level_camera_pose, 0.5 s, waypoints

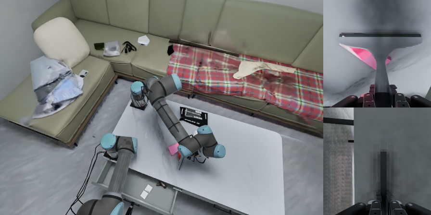R -225 1396 -78, 33 3 94, 1 -100 2, 11. L 158 1096 271, -54 81 24, -40 0 -92, 28. Camera 1453, 0 87 49, 100 0 0
R444849230533503594501400502011 L540774318446581524460500408028

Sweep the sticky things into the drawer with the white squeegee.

R444849230533503594501400502000 L530773321442581513479500402000
